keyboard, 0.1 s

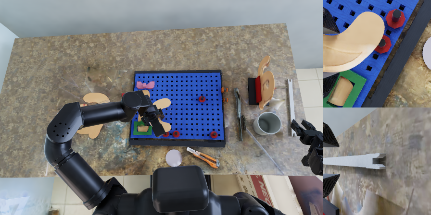R 628 1070 216, 8 70 71, -99 0 11, 43. L -134 1031 231, 2 100 -3, -90 0 -43, 62. Camera 1127, -9 95 28, 100 9 0

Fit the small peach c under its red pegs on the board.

R> x1 L> d12 f3 w6 e1 x16
